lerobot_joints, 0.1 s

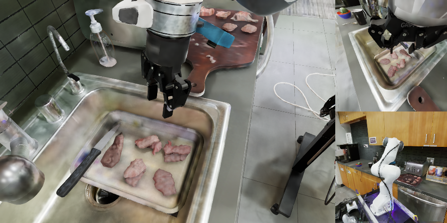R joints 28 39 26 -98 -19 146 -6, 451 573 78, 7 23 -97, 92 -40 -3, 59. Camera 252 797 422, 39 -49 -78, -83 -56 -7
{"j1.pos": 27.8, "j2.pos": 38.8, "j3.pos": 25.5, "j4.pos": -98.2, "j5.pos": -18.9, "j6.pos": 145.8, "j7.pos": -6.2, "grip.pos": 68}

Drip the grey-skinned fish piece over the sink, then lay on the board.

{"j1.pos": 31.4, "j2.pos": 49.0, "j3.pos": 24.7, "j4.pos": -86.5, "j5.pos": -21.1, "j6.pos": 143.4, "j7.pos": -10.0, "grip.pos": 68}
